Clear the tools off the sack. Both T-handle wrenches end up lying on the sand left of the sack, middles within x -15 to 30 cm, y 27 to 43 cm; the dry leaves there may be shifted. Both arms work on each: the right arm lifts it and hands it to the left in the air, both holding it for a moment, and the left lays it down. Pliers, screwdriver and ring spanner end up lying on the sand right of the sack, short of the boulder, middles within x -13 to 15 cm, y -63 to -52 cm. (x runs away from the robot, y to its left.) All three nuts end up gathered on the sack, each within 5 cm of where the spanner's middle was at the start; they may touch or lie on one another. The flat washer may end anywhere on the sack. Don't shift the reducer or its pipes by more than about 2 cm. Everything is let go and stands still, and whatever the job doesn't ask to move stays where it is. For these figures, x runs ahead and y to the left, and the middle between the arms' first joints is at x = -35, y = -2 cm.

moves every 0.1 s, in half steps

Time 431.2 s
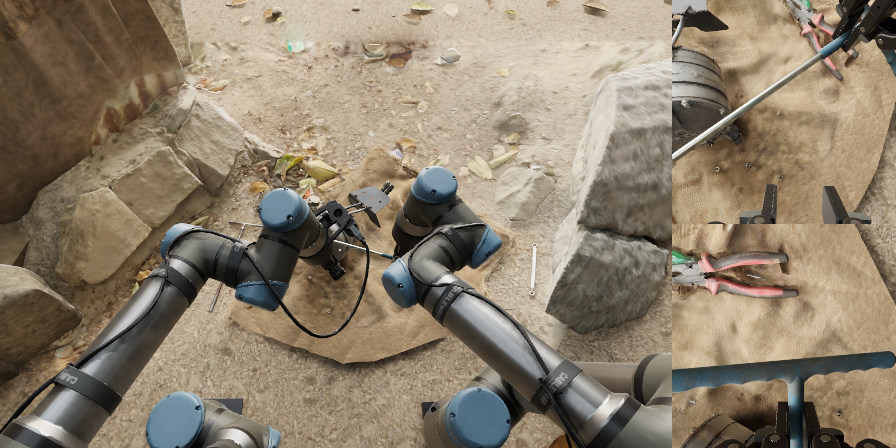C557 R538722366490599502480500402011 L501708354527595518559498419034

R443502504498434502490
R445502502498436502490
R448502500498440504490
R452504501498442504490
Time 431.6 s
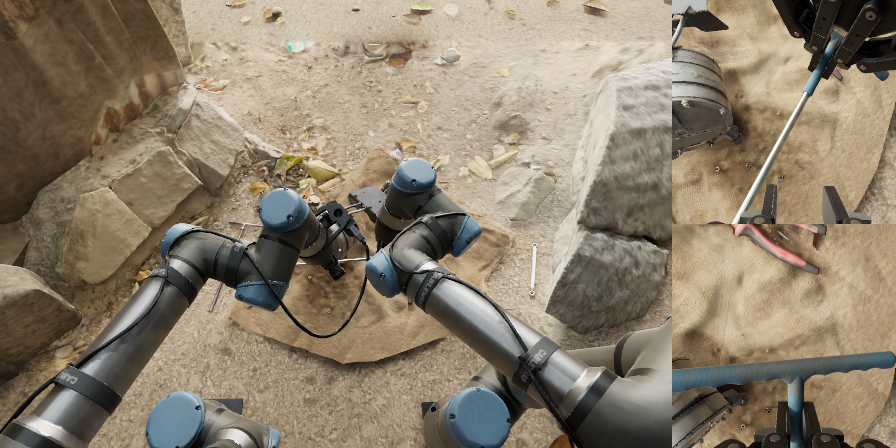C557 R528722367489599497520499402011 L501708354527595518559498419034

R454504501497446506490
R458504499500452504490
R462504500500458504490
R468504498500464504490
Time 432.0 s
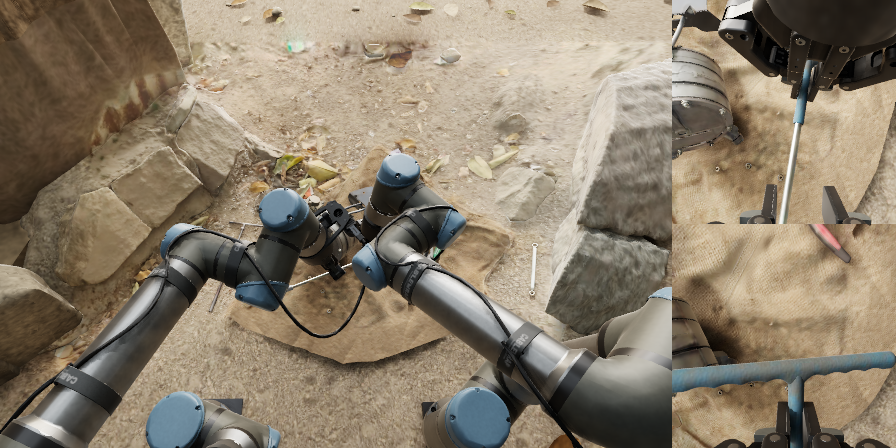C557 R521723367488599493548499412011 L501708354527595518559498419034

R474502499498472504490
R482502498500480504490
R490502499500488502490
R496502500500494502490
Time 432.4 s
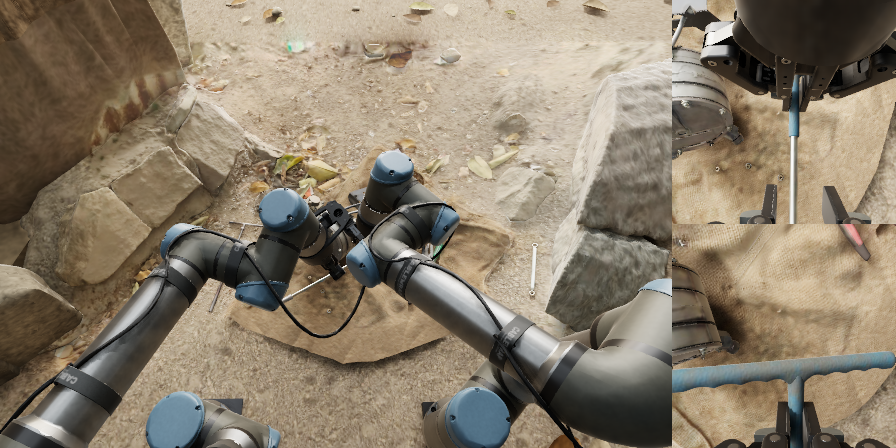C557 R517723366486599491558500419011 L501708354527595518559498419034

hold
hold
hold
hold
L505524507
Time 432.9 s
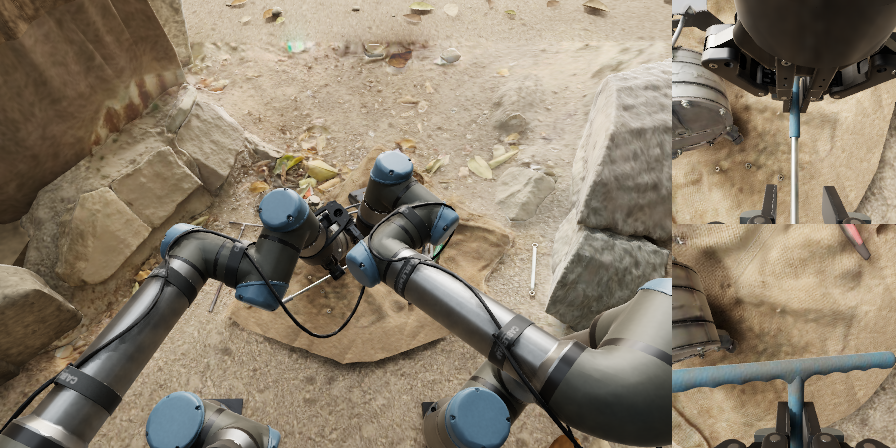C557 R517723366486599490559500419011 L501708355527595518559498419034

L518572516
L522592515
L515560506
L504518500
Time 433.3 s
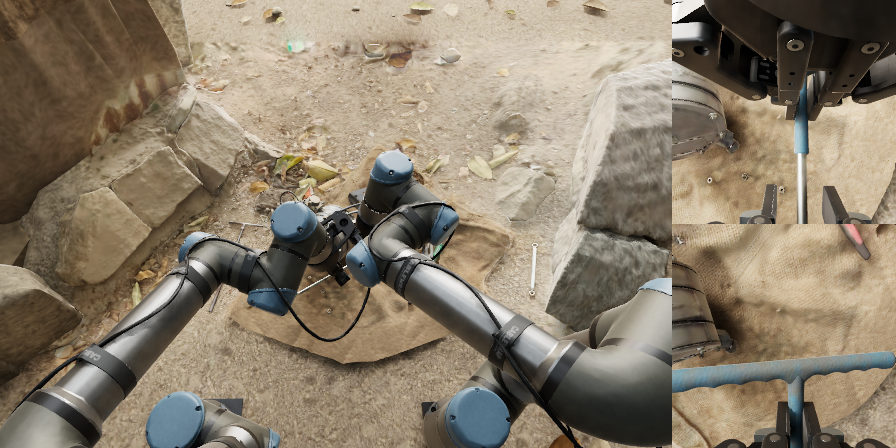C557 R517723366486599490559500419011 L503720357527595518559498419034

hold
hold
hold
L500500498500500502466
L500500498500500502466
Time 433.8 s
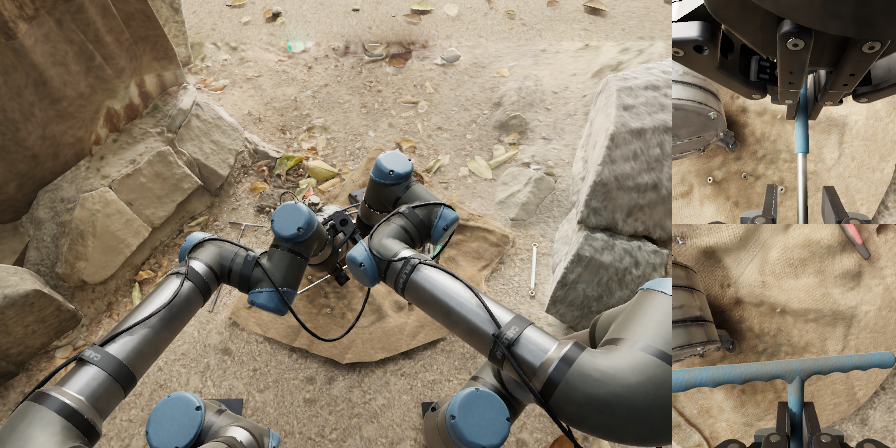C557 R517723366486599490559500419011 L503720357527595518559498419025

L500500498500500500467
L500500500500500500483
L500498500500500500492
L500498500502500500492
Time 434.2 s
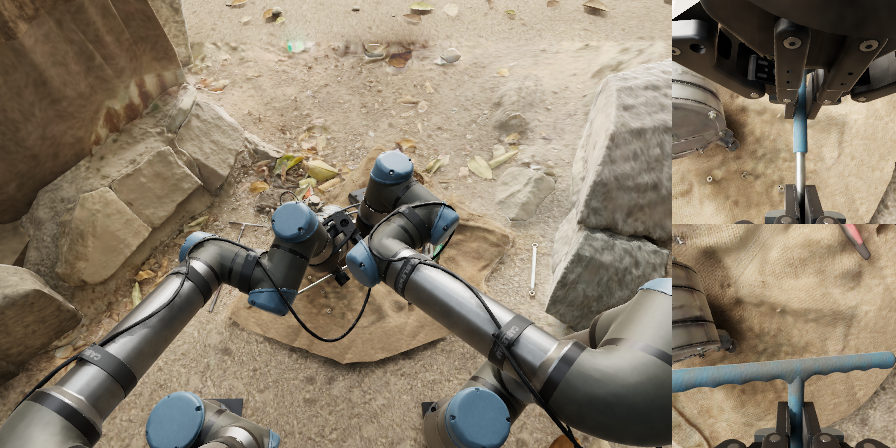C557 R517723366486599490559500419011 L503720357527595517559498419008

L500500500500500500492
hold
hold
hold
